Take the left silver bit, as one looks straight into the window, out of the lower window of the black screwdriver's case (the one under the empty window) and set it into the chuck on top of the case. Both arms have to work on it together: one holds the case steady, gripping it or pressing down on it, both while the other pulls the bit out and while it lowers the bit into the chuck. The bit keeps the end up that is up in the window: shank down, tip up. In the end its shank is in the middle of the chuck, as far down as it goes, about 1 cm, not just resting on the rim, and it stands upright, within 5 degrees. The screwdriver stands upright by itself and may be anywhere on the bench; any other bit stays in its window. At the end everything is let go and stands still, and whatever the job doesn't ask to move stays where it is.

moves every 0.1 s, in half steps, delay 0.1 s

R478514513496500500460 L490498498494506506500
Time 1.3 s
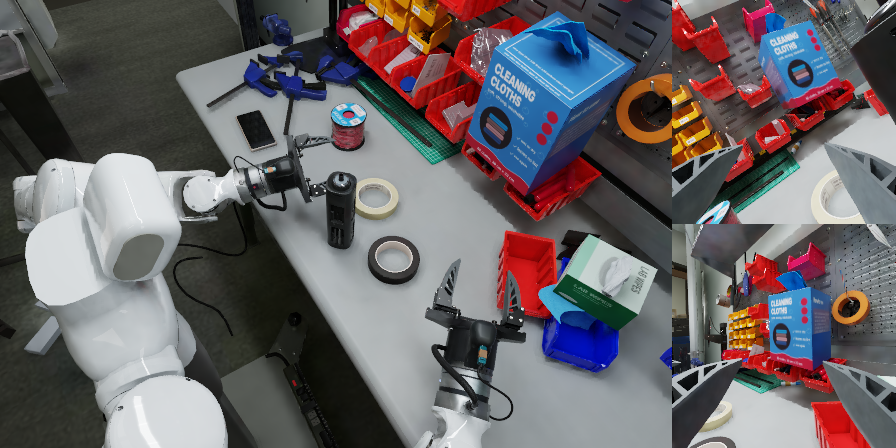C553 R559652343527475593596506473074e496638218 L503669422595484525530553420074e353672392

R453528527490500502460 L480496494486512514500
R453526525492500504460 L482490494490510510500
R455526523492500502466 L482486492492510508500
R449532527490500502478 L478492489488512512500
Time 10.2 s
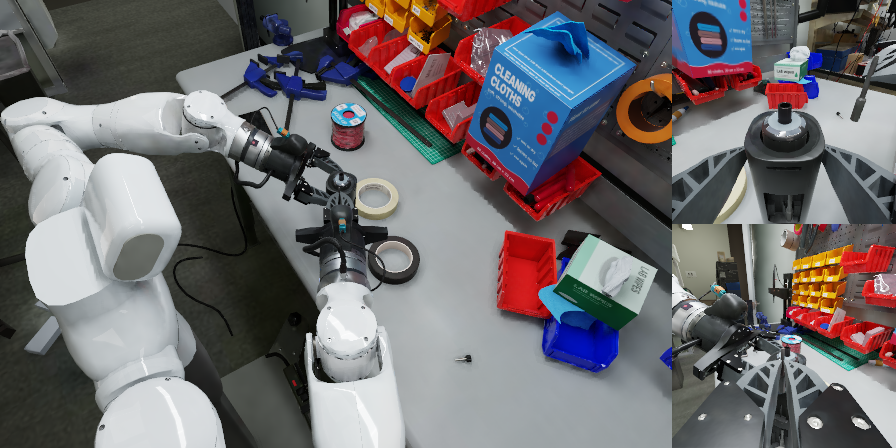C553 R502648381498515599600501501001e507639229 L504666394590535473472500404058e358645414

R497472556
R491490538
R493502526
R496504520
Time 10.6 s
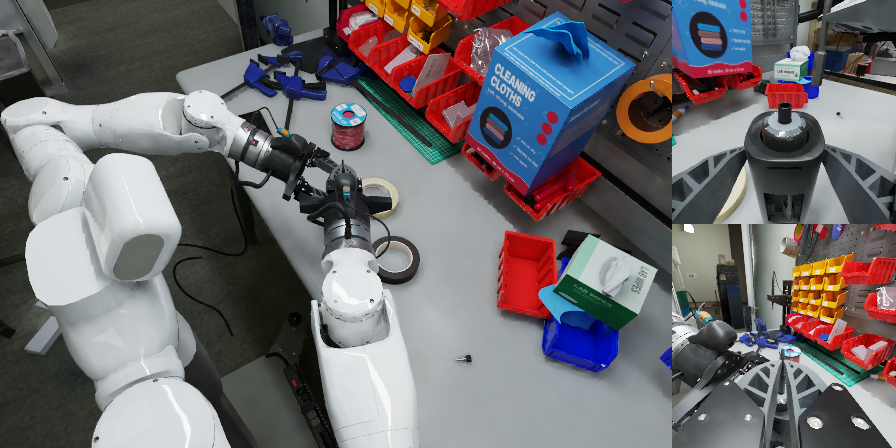C553 R503642389498514599600500502001e513639237 L504666394590535473472500404058e358645414

R496506516
R498506516
R498506516
R496506516
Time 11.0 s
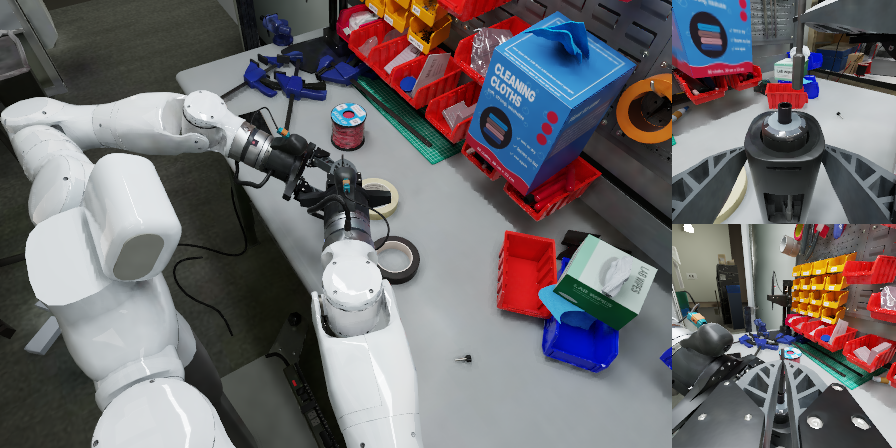C553 R502643393498514599600501502001e515639241 L504666394590535473472500404058e358645414

R496506510
R496504504
R498504500
R498504500
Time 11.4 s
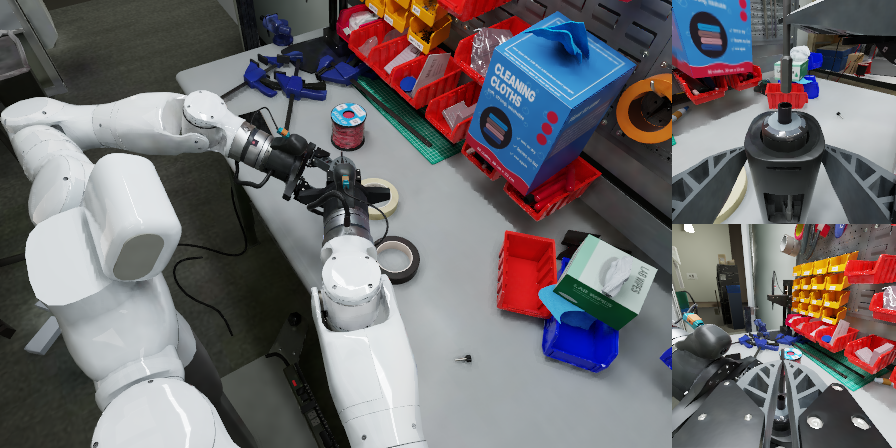C553 R502643395498514599600501502001e516640243 L504666394590535473472500404058e358645414

R498504500
R498504500
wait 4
R500504502
R500508502
R502508502
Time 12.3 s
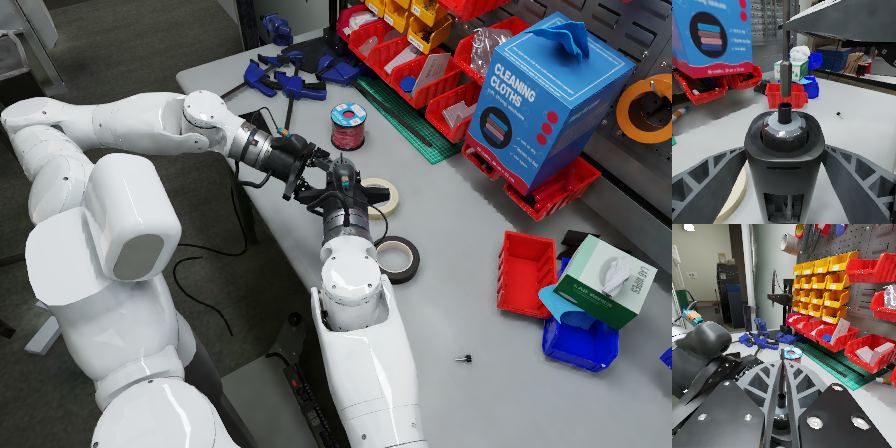C553 R502644395498514599600500502001e516640244 L504666394590535473472500404058e358645414

R500506500
hold
hold
hold
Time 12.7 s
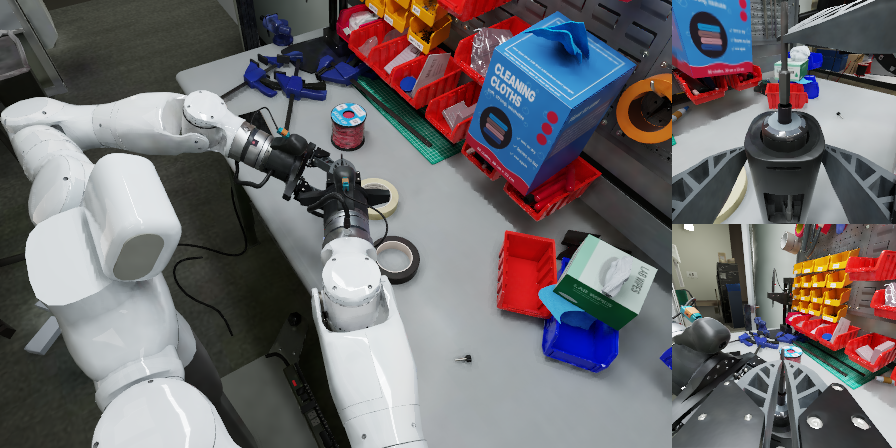C553 R502645395498514599600500502001e516640244 L504666394590535473472500404058e358645414

hold
R500504500
R500506500
R500508500
R502506500
R502508500
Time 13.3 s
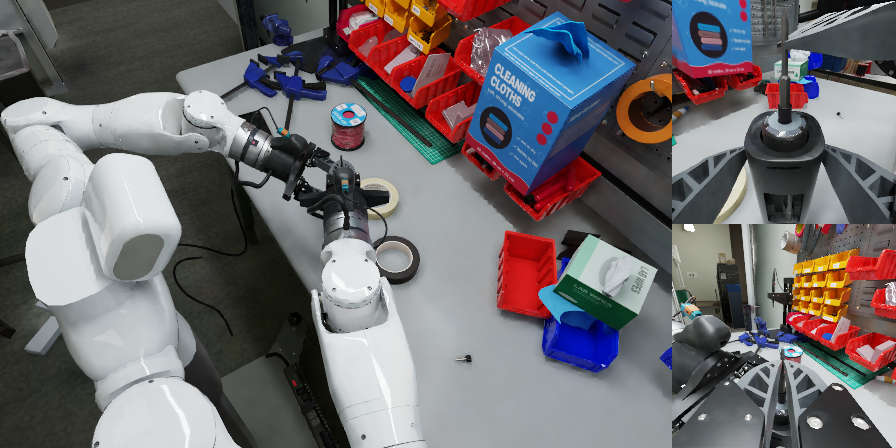C553 R502645395498514599600500502001e516640244 L504666394590535473472500404058e358645414

R502512500
R500514500
R500516500
R500508500
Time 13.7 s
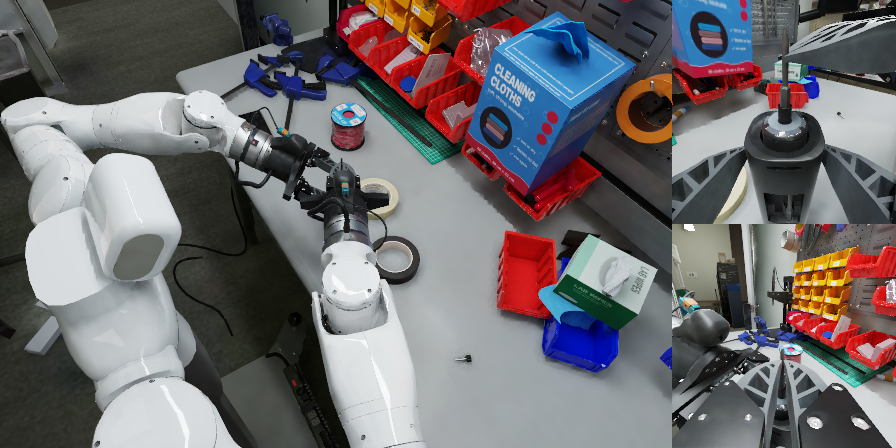C553 R502647395498514599600500502001e516641244 L504666394590535474472500404058e358645414

R500508500
R500504500
hold
hold
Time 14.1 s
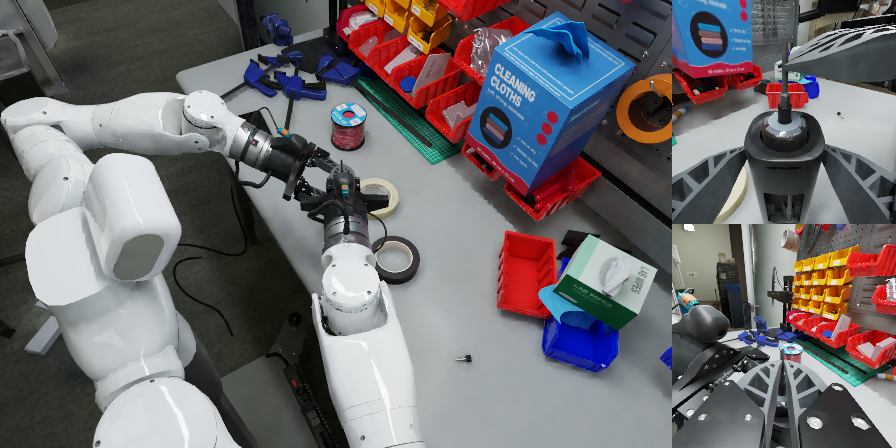C553 R502648395498514599600500502001e516641244 L504666394590535474472500404058e358645414

hold
R500502500500500500520
R500502500500500500520
R500500500500500500514
R502498500
hold
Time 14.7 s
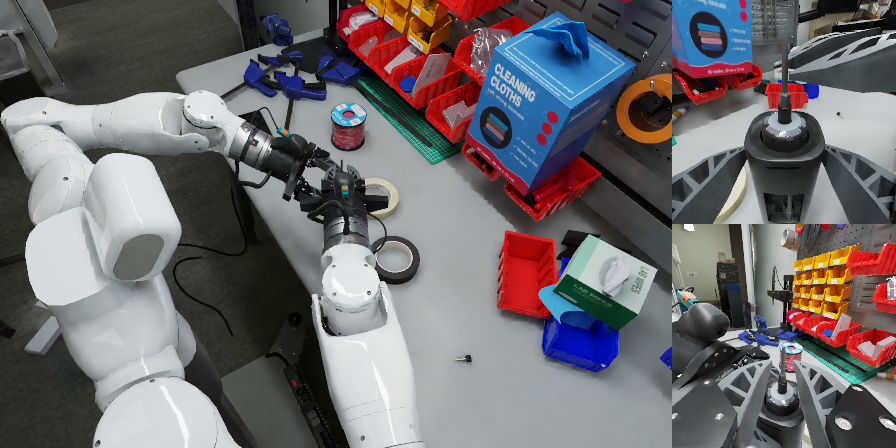C553 R502649395498514599600500502019e516641243 L504666394590535473472500404058e358645414

hold
hold
R500498494 L500502500500500500517
R500496488 L500502500500500500517
R501494474 L490502502500500500512
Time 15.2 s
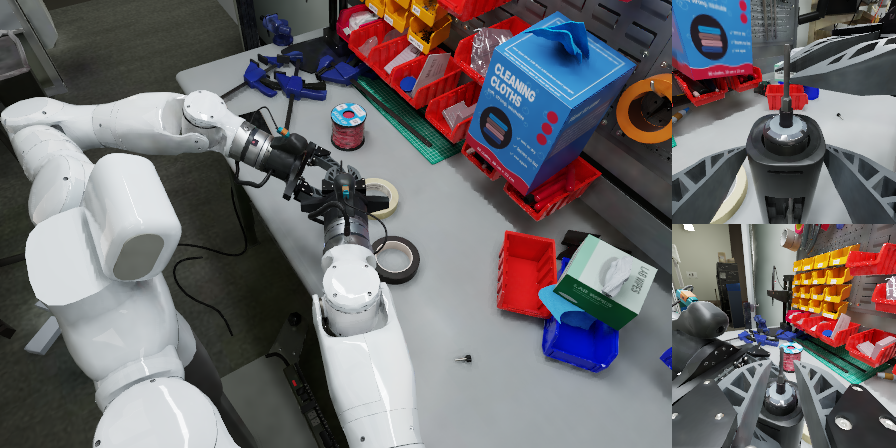C553 R502649395498514599600500502019e516641243 L504665394590534473472500404061e358645414

R501490462 L478502505
R503490460 L462498513
R503492466 L454496515
R503494474 L458496515
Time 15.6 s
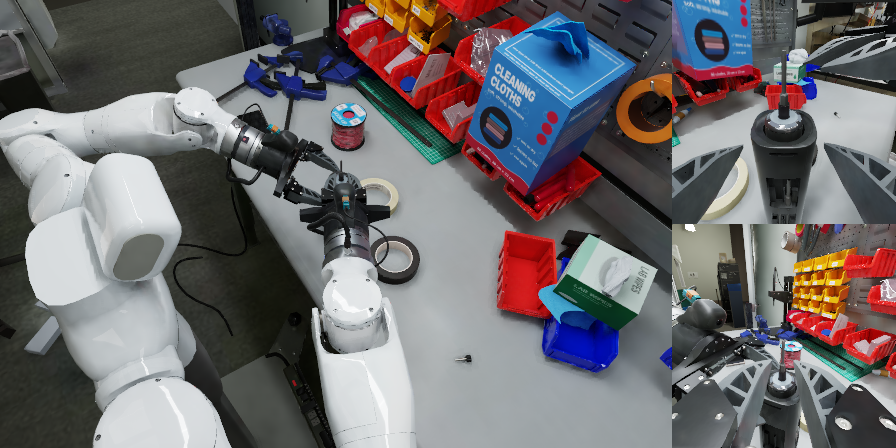C553 R502647388497514599600500503019e512640236 L499664395590533473471500404073e354649409

R500494482 L472498509
R500494488 L478500509
R500496490 L478502507
R500496492 L478502507
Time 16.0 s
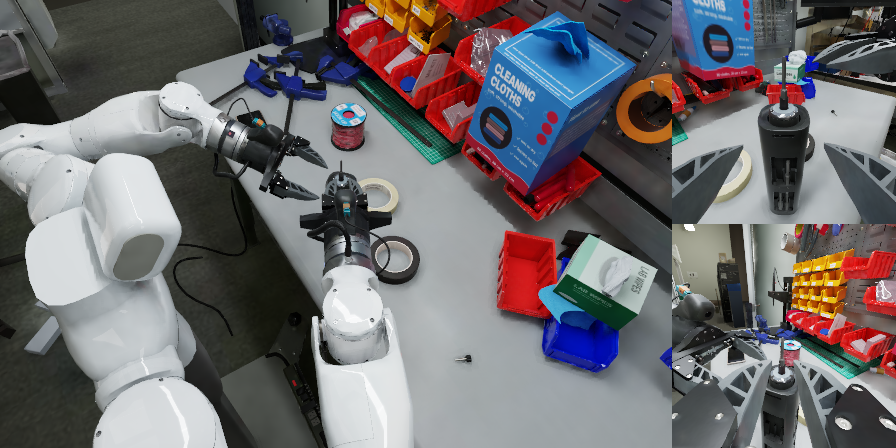C553 R502647385498514599600500502019e510639232 L493662397590533473471500404073e350653403

R500496494 L482502506
R498496494 L484504506
R498498494 L486504506
R498498494 L486504506
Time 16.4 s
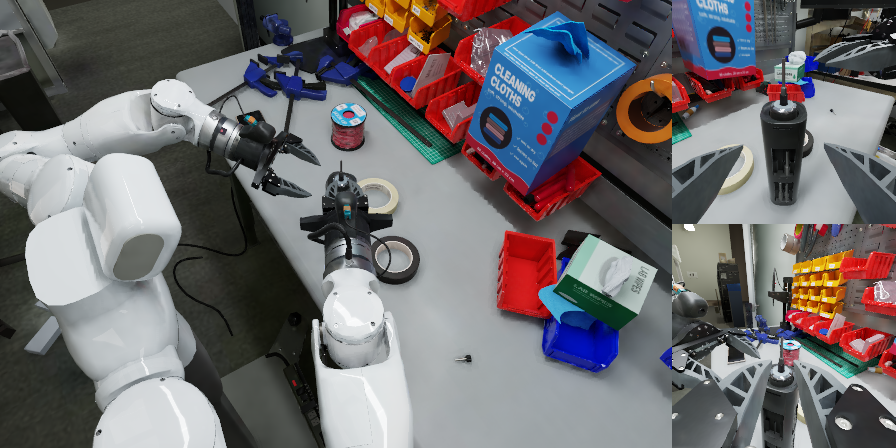C553 R503646383498514599600500502019e509638231 L489661398590533473471500404073e347654399

R498498494 L486504506
R498498496 L490504506
L496506504
L498508502
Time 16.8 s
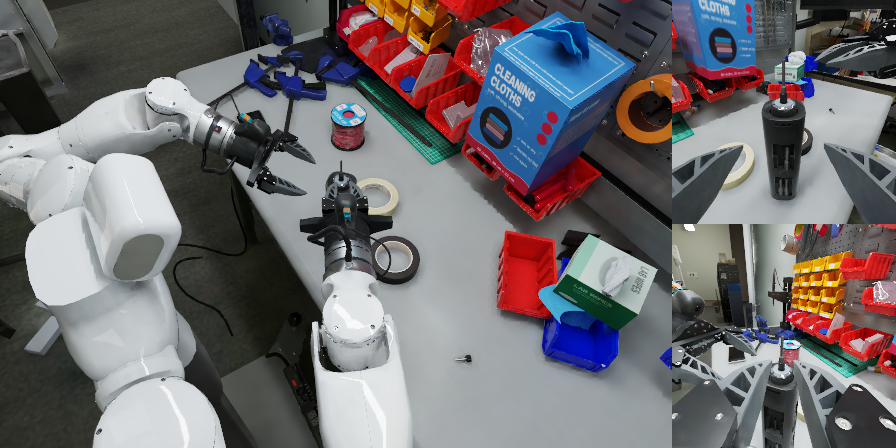C553 R503646382498514599600500502019e508638230 L487661398590533473471501404073e346655397

L498508502
L500506502
L500506502
L500506502
L500504502
hold
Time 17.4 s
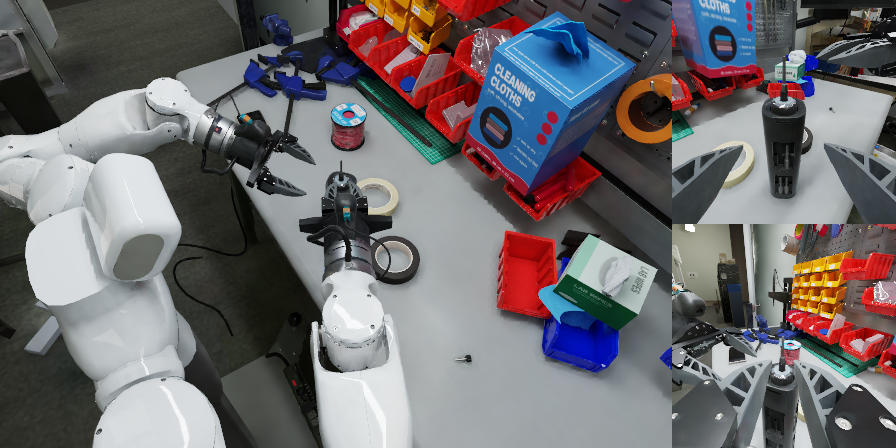C553 R502646382498514599600500502019e508638230 L487662398590534473471500404073e346655397

hold
hold
hold
hold
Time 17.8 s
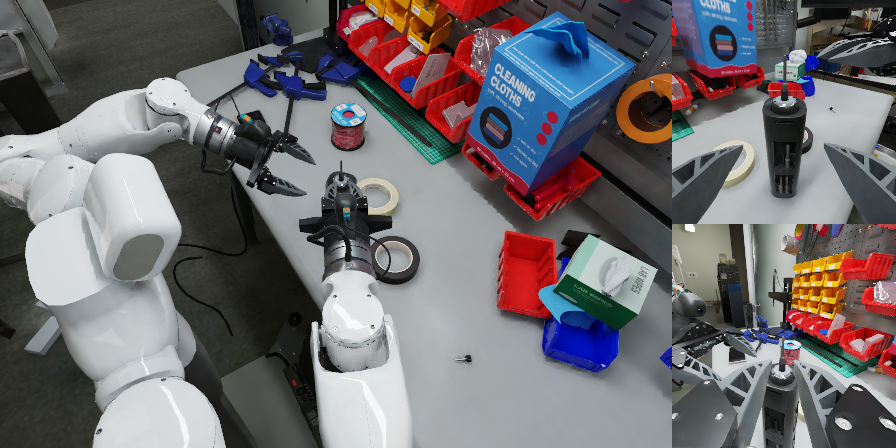C553 R502646382498514599600500502019e508638230 L487662399590534473472500404073e346655397

hold
hold
hold
hold
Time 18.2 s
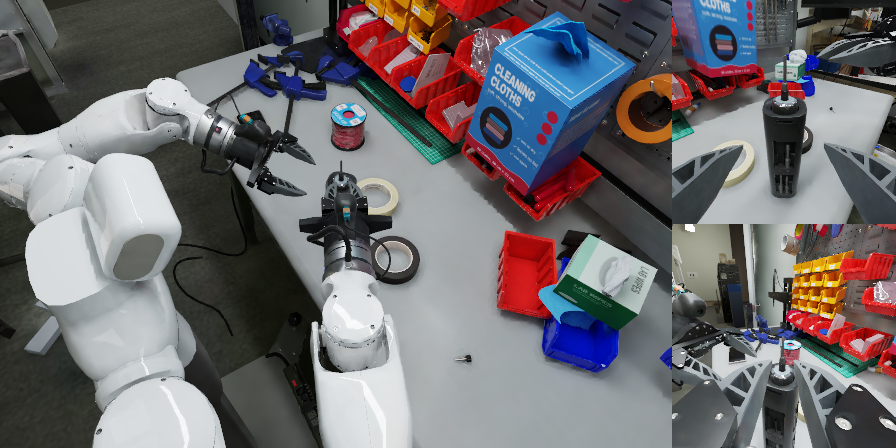C553 R502646382498514599600500502019e508638230 L487662399590534473472500404073e346655397

hold
hold
hold
hold
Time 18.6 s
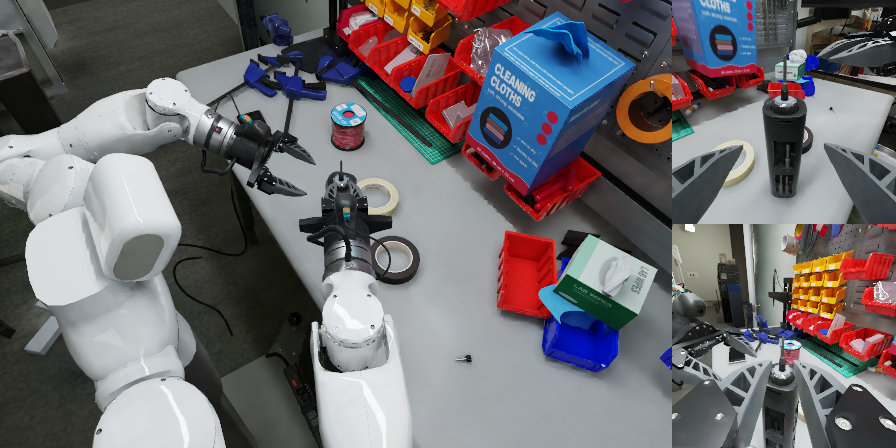C553 R502646382498514599600500502019e508638230 L487662399590534473472500404073e346655397

done
